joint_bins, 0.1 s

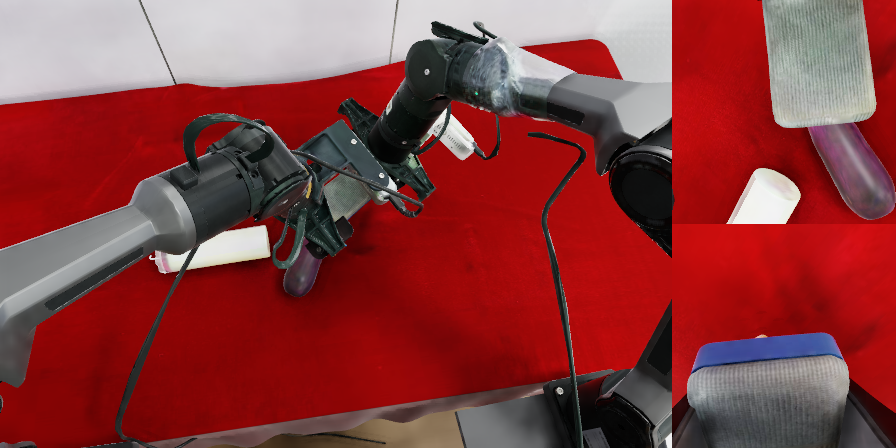R joints 24 112 -78 17 52 72, 345 -81 110, 2 31 -95, -83 -53 -19, 49. L joints -51 103 -74 16 48 0, 290 12 166, 35 -14 -93, -83 -50 -24, 100. Camera -4 15 715, 42 -6 -90, -15 -99 0

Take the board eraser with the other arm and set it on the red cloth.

128 128 128 128 128 128 77 128 128 128 128 128 128 255
